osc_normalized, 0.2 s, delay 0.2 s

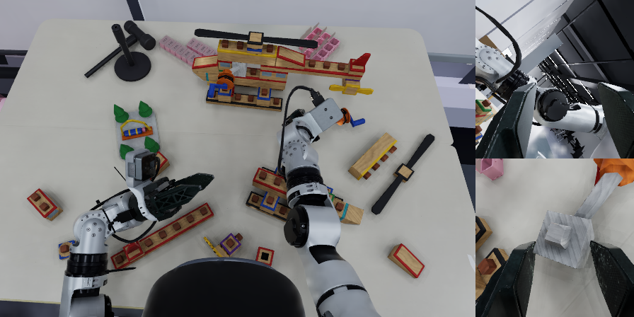R 465 -164 36, 67 -33 -66, -69 -61 -40, 43. L 238 54 219, 17 -86 47, -61 28 74, 49. Camera 63 -5 700, 42 1 -91, 1 -100 0

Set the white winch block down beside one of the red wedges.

[-0.041, 0.066, 0.083, -0.003, -0.005, 0.105, 1.00, -0.016, 0.078, -0.053, 0.137, -0.093, 0.038, -0.21]
